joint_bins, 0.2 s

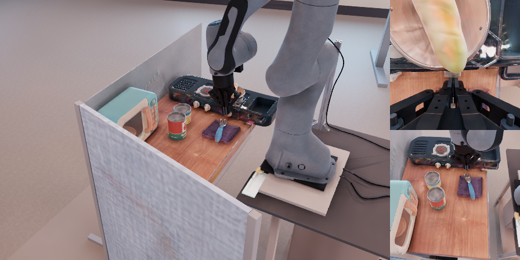R joints -17 -2 -6 -167 -9 157 30, 279 -121 49, -15 0 -99, -99 0 15, 1. Camera -233 1043 864, 39 -71 -58, -88 -48 0

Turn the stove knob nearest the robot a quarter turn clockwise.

128 128 128 127 127 129 128 1
